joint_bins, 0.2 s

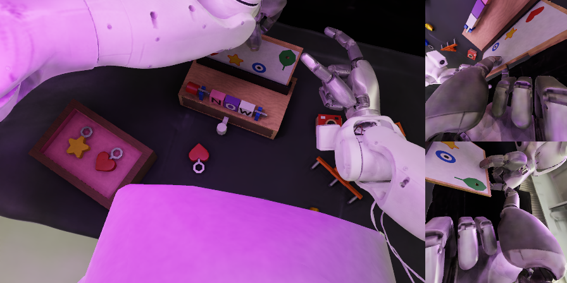R joints 64 -45 -3 86 -9 -30 24, 552 -84 186, 42 91 4, -82 35 45, 95, tips -63 -42 199, -64 -157 197, -26 -77 97, -6 -78 92, 12 -86 82. L joints 107 -17 -33 72 -66 15 -19, 561 19 175, -6 0 -100, 99 -14 -6, 3, tips -40 91 189, -40 103 190, -27 81 94, -5 83 90, 13 89 80. Camera 174 24 794, 27 6 -96, 21 -98 0

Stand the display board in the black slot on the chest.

128 128 128 128 128 128 128 255 128 128 128 128 128 128 128 128 128 128 128 128 128 128 128 128 128 128 128 128 128 128 60 124 121 131 126 135 131 128 128 128 128 128 128 128 128 128
